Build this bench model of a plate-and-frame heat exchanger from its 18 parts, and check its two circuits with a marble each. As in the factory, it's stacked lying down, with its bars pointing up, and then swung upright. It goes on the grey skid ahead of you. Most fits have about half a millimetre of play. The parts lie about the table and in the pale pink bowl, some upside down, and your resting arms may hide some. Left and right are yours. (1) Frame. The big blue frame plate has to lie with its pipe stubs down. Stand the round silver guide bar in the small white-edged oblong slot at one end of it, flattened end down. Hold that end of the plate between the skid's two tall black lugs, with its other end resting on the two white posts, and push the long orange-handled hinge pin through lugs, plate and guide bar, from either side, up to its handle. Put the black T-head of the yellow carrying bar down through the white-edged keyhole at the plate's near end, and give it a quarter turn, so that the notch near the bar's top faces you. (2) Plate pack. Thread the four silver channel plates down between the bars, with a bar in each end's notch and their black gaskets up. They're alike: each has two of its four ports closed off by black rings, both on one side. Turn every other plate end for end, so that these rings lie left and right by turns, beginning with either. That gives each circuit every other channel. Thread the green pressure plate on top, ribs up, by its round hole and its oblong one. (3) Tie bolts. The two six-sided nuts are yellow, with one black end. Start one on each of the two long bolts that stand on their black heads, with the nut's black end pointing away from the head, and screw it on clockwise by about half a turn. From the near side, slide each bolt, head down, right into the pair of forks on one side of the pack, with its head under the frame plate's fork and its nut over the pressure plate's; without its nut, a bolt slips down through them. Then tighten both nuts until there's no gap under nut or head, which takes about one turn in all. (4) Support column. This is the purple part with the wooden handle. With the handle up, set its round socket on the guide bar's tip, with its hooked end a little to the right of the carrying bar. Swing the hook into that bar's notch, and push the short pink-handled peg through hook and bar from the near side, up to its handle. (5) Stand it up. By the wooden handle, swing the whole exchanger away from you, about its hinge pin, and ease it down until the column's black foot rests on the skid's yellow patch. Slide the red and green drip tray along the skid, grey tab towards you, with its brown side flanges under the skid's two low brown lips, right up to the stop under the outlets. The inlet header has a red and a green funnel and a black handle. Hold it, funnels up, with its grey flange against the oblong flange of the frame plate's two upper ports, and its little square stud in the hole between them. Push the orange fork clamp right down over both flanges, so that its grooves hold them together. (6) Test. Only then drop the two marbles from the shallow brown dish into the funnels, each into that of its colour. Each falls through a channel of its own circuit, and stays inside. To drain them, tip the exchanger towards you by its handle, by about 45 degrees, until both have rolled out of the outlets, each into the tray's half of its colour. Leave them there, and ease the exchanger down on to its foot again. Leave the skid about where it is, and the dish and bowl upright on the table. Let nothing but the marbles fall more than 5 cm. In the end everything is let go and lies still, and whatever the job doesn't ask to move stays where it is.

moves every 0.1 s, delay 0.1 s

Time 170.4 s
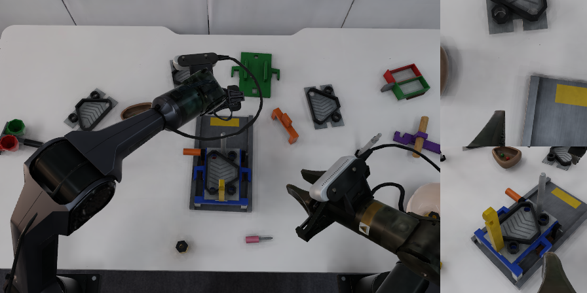C567 R534653300442559556572505569033 L490683358495590543599499514099

L487511534506497501500
L485512539507496501500
L488511530505497501500
L487513530505497501500
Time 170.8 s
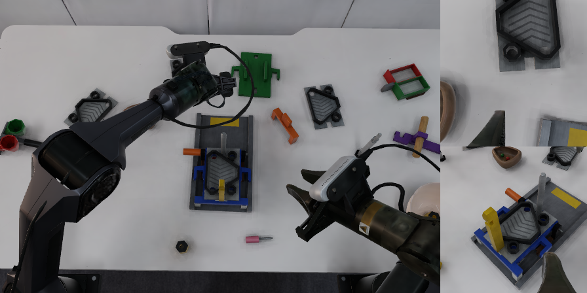C567 R534653300442559556572505569033 L486685369492587549598499517099

L486515533505498501500
L485517537506498501500
L488514527504498500500
L490516523503498500500
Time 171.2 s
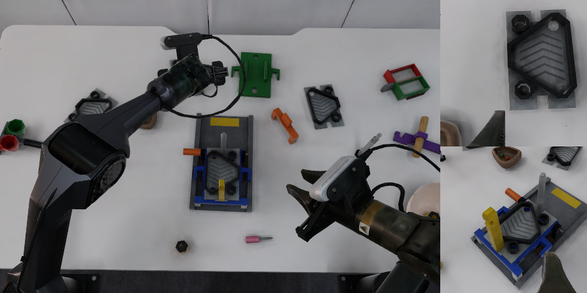C567 R534653300442559556572505569033 L481689379491584554598499519099

L493517521
L494518520502499501500
L495518517
L495517513
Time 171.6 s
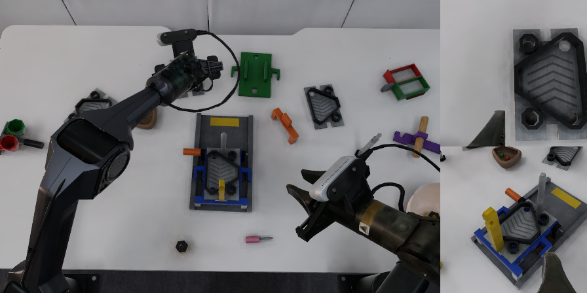C567 R534653300442559556572505569033 L479693385490583555598499520099

L497515511
L498513508
L499512507
L499512506
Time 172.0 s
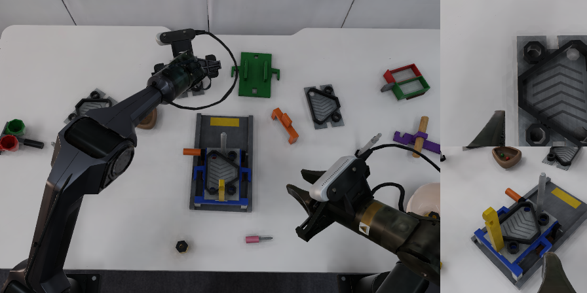C567 R534653300442559556572505569033 L478696388489582556598498521099

L499512506
L499512506
L499510504
L499508502
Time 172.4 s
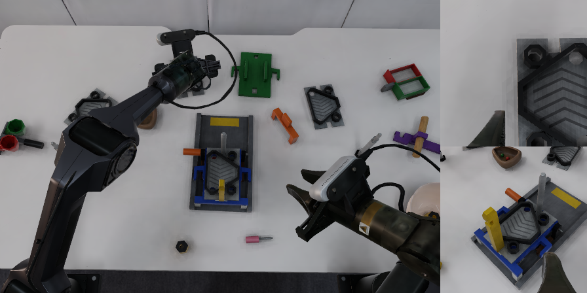C567 R534653300442559556572505569033 L478699389489582556598499521099

L500506501
L500505501
L500505501
L500506500
L500505500
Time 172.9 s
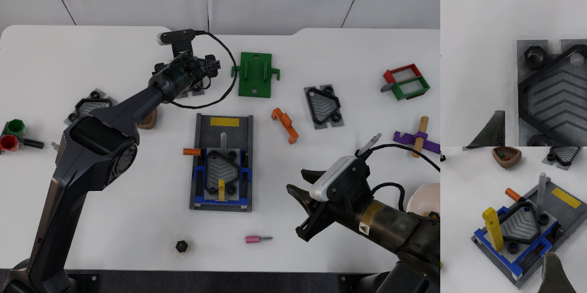C567 R534653300442559556572505569033 L478699390489582556598499521099

L500503500
hold
hold
hold
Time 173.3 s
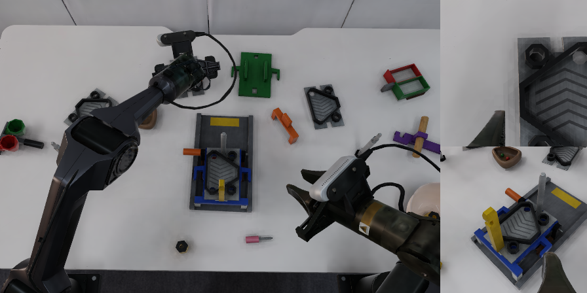C567 R534653300442559556572505569033 L478700390489582556598499521099

L500509506
L499516511
L498517511
L497517510
L498514509
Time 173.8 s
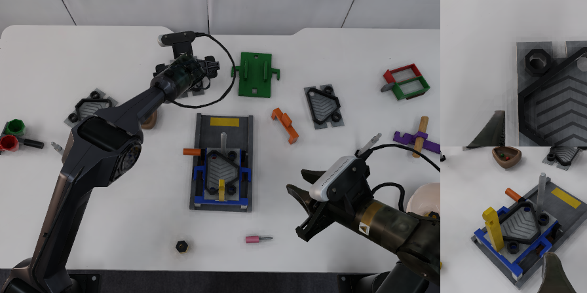C567 R534653300442559556572505569033 L477705393489583555598499521099

L499511508
L500508505
L499506505
L499506505
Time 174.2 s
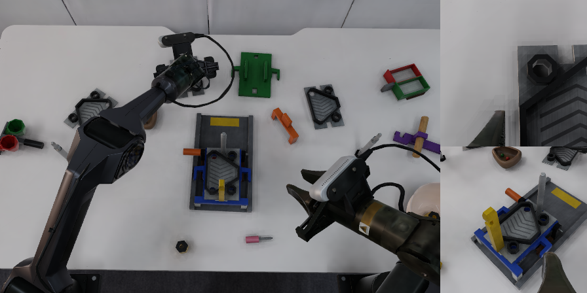C567 R534653300442559556572505569033 L477709395489582556598499521099

L499507505
L498508504
L498508504
L498505502
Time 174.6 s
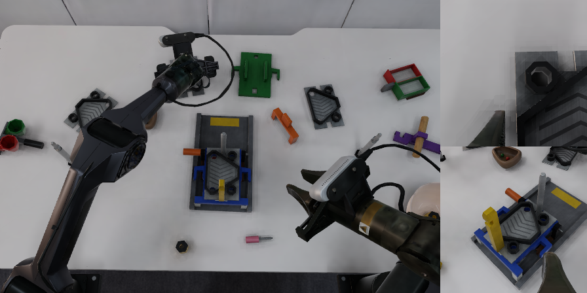C567 R534653300442559556572505569033 L477711397490582556598498520099

L498503500
L498501499
L498501498
L498501498
L498501498
L498501498
L498501498
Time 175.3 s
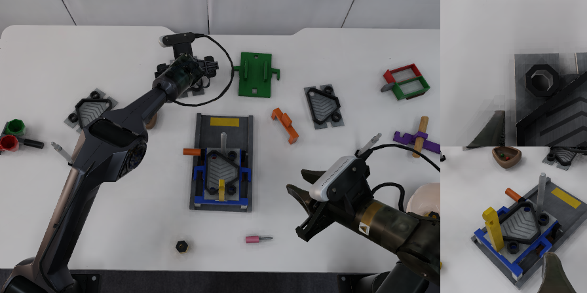C567 R534653300442559556572505569033 L477711398490582556598498520099

hold
hold
L500500499500499500460
L500500499500500500460
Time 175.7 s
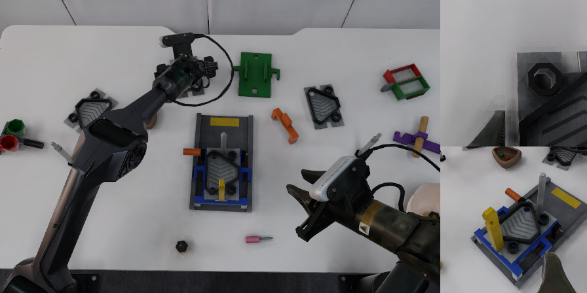C567 R534653300442559556572505569033 L477711398489583555598499520085

L500500500500500500460
L501500500500500500460
L500500500500500500460
L500500500500500500460
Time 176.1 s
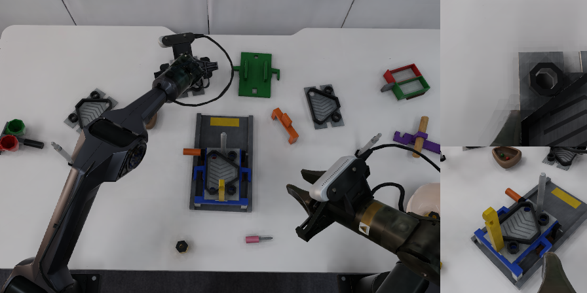C567 R534653300442559556572505569033 L477711398489583555598499521079

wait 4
L500489500
L500476499
L493468501
L488461505501499499490
L477462506500500496490
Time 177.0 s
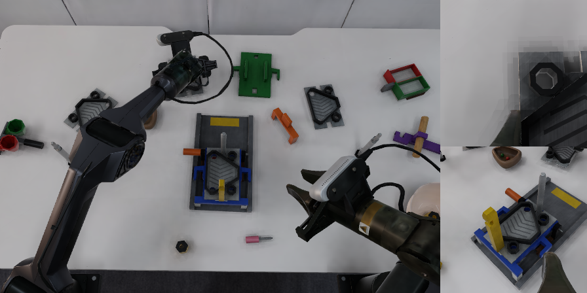C567 R534653300442559556572505569033 L475706397488584554598500522079

L466466504499500495490
L463470502498501494490
L464467491499505490490
L468461480499510486490
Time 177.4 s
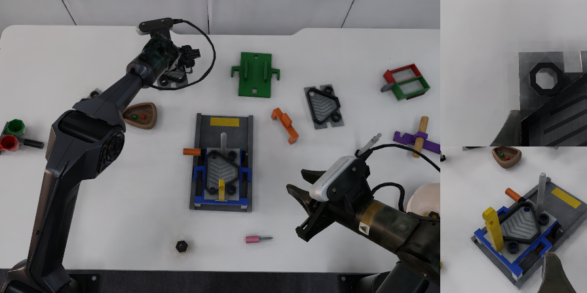C567 R534653300442559556572505569033 L462698395493587549597496522079

L479461471502512485490
L489464470506512486490
L496469470508511488490
L502477468509509491490
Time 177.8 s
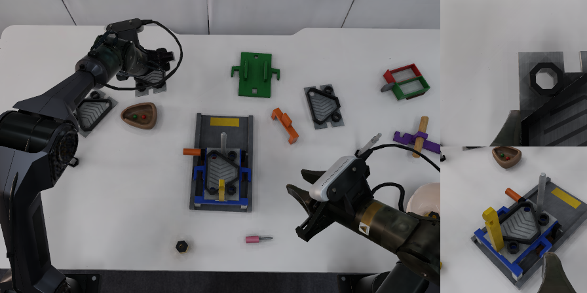C567 R534653300442559556572505569033 L455689383512587547598481511079

L502481467510507493490
L501484466511506495490
L499489467510504498490
L498494467510503500490
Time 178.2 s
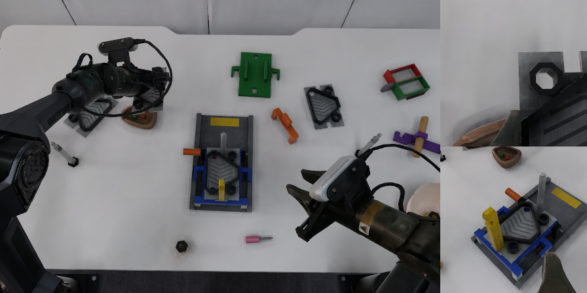C567 R534653300442559556572505569033 L456687368522583551597474501079

L498497467509502502490
L500496480508502502490
L499500480506501504490
L497503477506501506490
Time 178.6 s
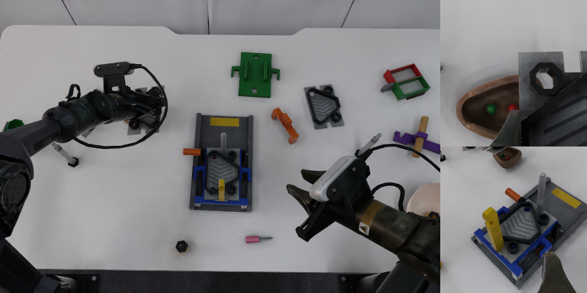C567 R534653300442559556572505569033 L455688357521582554597476498079

L495508469505502507490
L497504480505501505490
L497506481505502506490
L496509479505503507490
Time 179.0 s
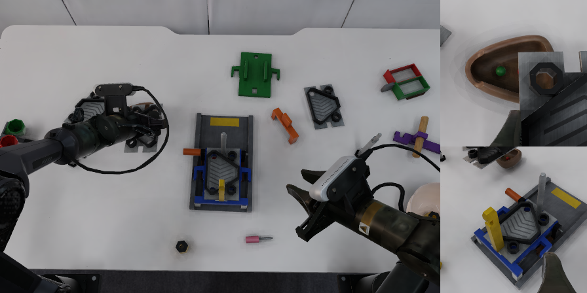C567 R534653300442559556572505569033 L454692347516583554598483497079

L495513473505504509490
L498518471504505510490
L500519475504506510490
L501515483504505508490
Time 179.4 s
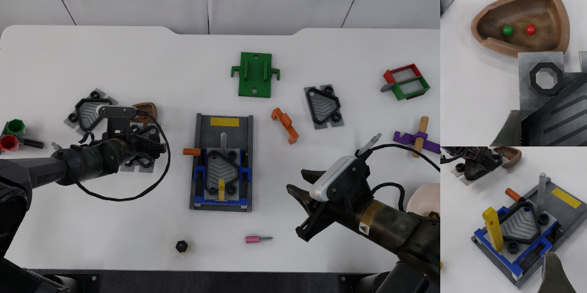C567 R534653300442559556572505569033 L453699336511583554599493491079

L502516491503504505490
L504517497503503503490
L505516500503503502490
L505514502503502501490
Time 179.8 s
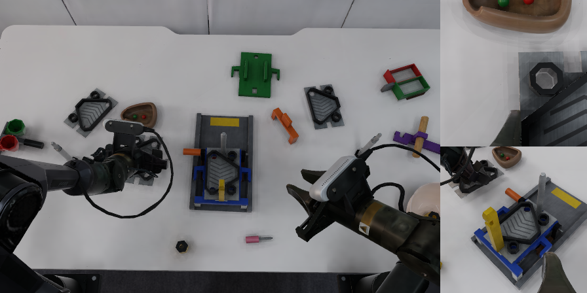C567 R534653300442559556572505569033 L453705332508584554599498487079

L504511503503502500490
L503509503
L503508503
L502505503
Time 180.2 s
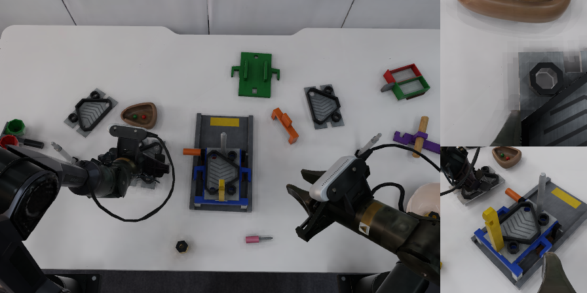C567 R534653300442559556572505569033 L453709332509583554599498486079

L502505504
L502506503
L502506503
L502503504
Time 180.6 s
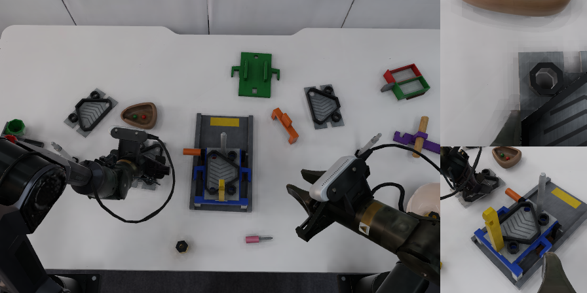C567 R534653300442559556572505569033 L453711332509583555599499486079

L502501503
L502501502
L502501502
L502500502
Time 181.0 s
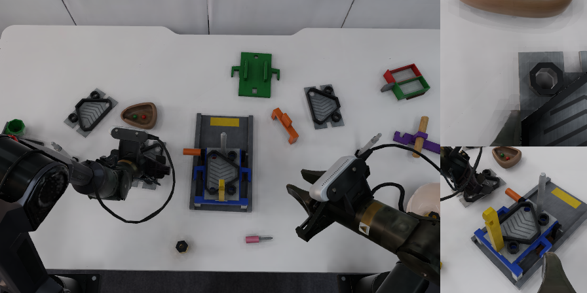C567 R534653300442559556572505569033 L454711333509583555599499486079

L502500502
L501500501
hold
L501500501500500500521
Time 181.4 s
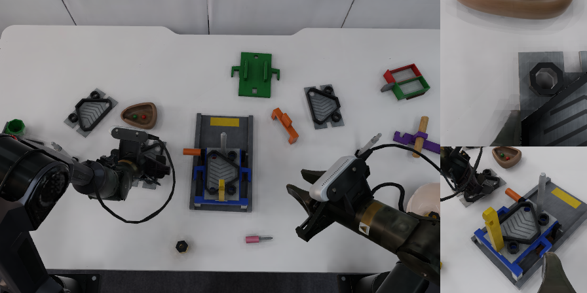C567 R534653300442559556572505569033 L454711333509582556599499486079

L501500501500500500521
L501500501500500500517
hold
hold
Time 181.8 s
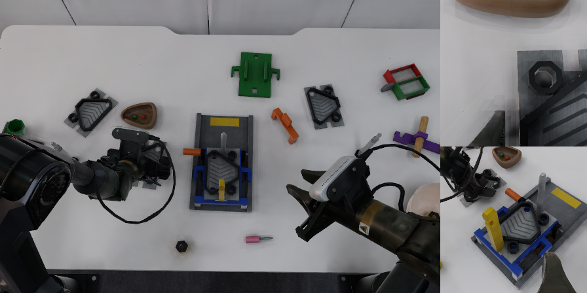C567 R534653300442559556572505569033 L454712333509583556599499485099

hold
hold
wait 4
L499491493
L498483487
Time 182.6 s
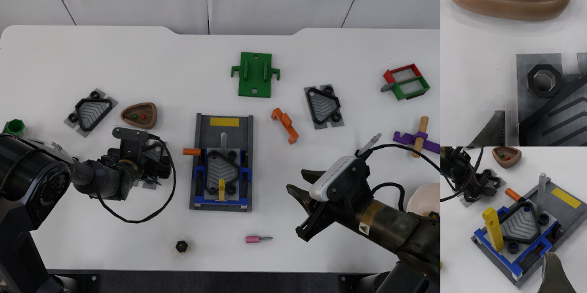C567 R534653300442559556572505569033 L454711333509582556599499485099

L497476481
L495474476
L508482480492502497500
L521491486486505493500
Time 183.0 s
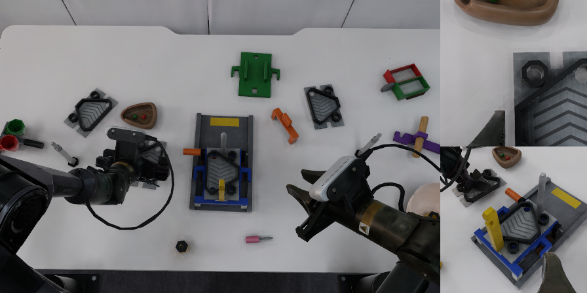C567 R534653300442559556572505569033 L454702329510582556599498485099

L526498491480506492500
L523499495478506494500
L506498498478503501500
L493499500478501507500
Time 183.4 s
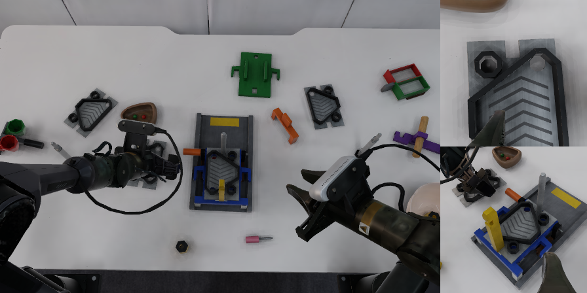C567 R534653300442559556572505569033 L463701328520591536597486481099

L482500499482499511500
L479500499487498511500
L480500499492498509500
L483500499494497507500
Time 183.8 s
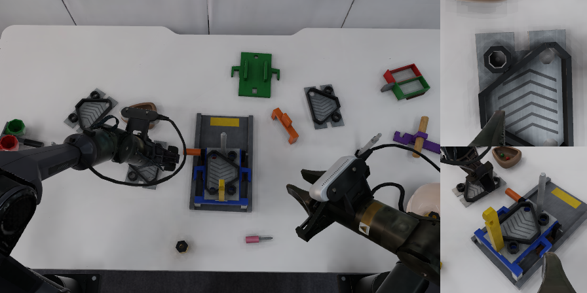C567 R534653300442559556572505569033 L459700329511597522598493482099

L485500500495497506500
L486499500495497506500
L486499500495498506500
L487499500496498505500
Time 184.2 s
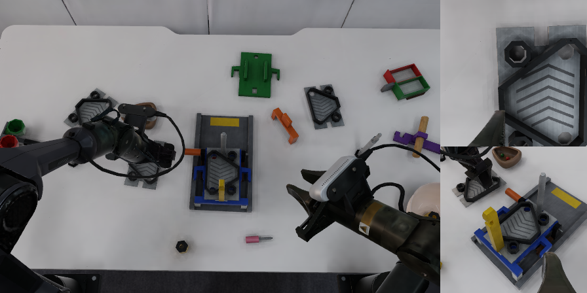C567 R534653300442559556572505569033 L456699329506598518599497485099

L490500499497499503500
L492501499498499502500
L494501498
L495501498
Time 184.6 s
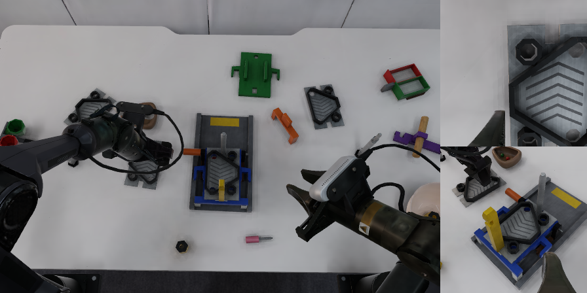C567 R534653300442559556572505569033 L455699329504598517599499485099

L495501498
L495501499
L496501499
L497501499
hold
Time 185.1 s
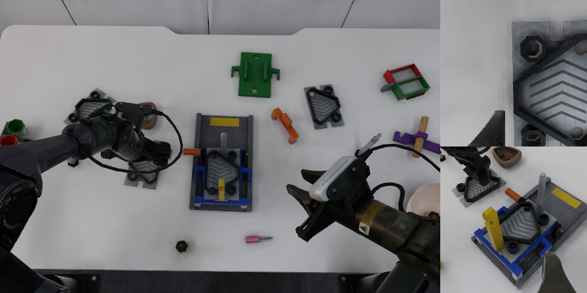C567 R534653300442559556572505569033 L454699329503599516599500486099

hold
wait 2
L500511502
L499520503
L500520504
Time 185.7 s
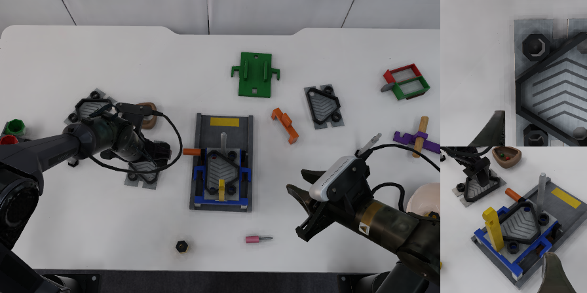C567 R534653300442559556572505569033 L454702329502599515599500486099

L500518505
L500516504
L500515503
L500511502
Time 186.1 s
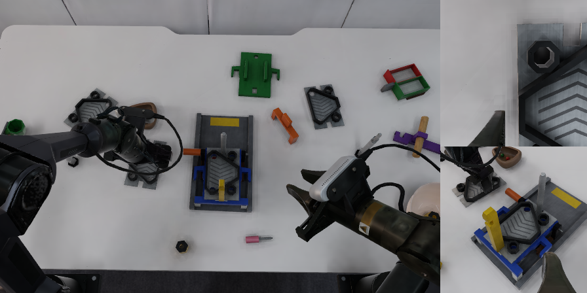C567 R534653300442559556572505569033 L453708330502599515599500486099

L501509502
L501508501
L501509502
L501509502
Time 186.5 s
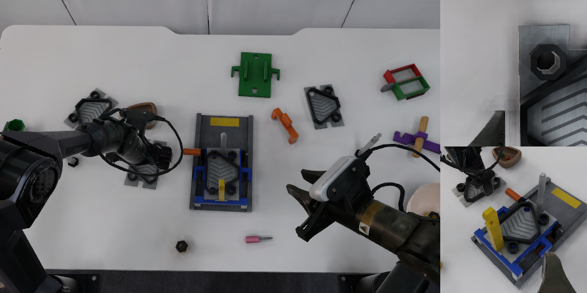C567 R534653300442559556572505569033 L453710331502599515599500486099

L501509502
L501506502
L501503502
L501501502
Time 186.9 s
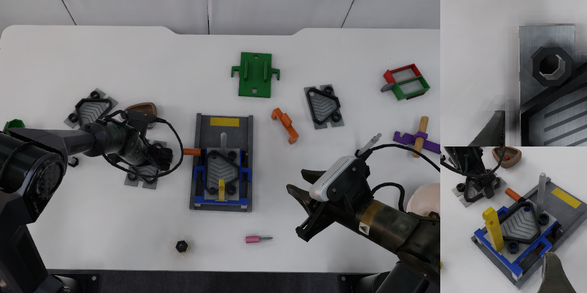C567 R534653300442559556572505569033 L453713331502599515599500486099

hold
hold
hold
hold
hold
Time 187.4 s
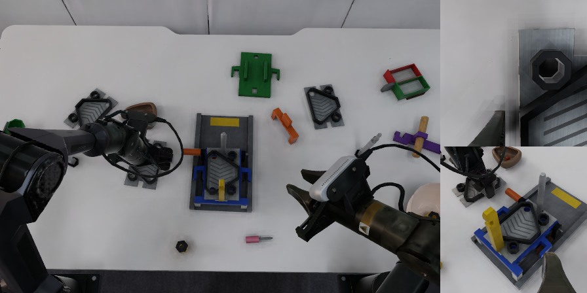C567 R534653300442559556572505569033 L454713332503599516599500486099

hold
hold
L499501498
hold
L500500499500500500460
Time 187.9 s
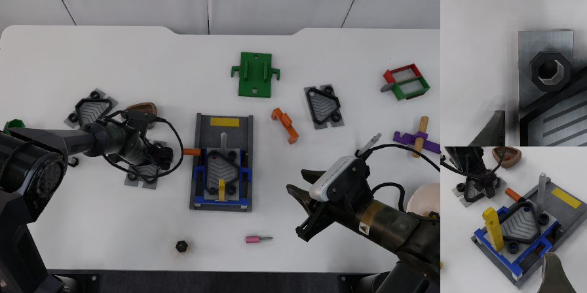C567 R534653300442559556572505569033 L454713331503599516599500486099

L500500500500500500460
L500500500500500500460
L500500500500500500460
L500500500500500500460
